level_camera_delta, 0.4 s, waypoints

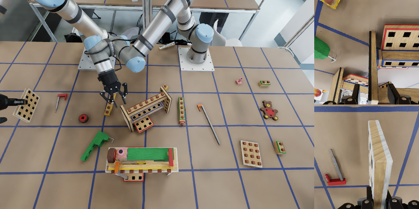R -663 681 387, -3 87 50, -100 0 -5, 17. L -160 655 375, 33 72 -60, 85 4 52, 43. Camera 809, 4 87 50, 100 -4 0

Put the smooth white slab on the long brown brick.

R512458497500500500483 L494482506506496510499
